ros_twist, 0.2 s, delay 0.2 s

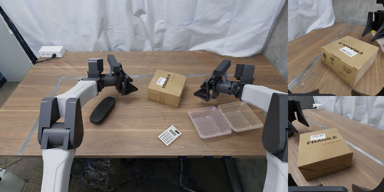R 567 -231 78, 61 71 -35, 76 -65 0, 60. L 613 78 76, 37 -90 -23, -92 -38 0, 66. Camera 9 21 638, 69 1 -73, 0 -100 -1

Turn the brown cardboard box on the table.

right_twist: {linear: {x: 0.030, y: 0.047, z: -0.020}, angular: {x: 0.01, y: 0.00, z: -0.01}}
right_gripper: {position: 0.037}
left_twist: {linear: {x: 0.010, y: -0.074, z: -0.015}, angular: {x: 0.00, y: 0.00, z: 0.00}}
left_gripper: {position: 0.043}
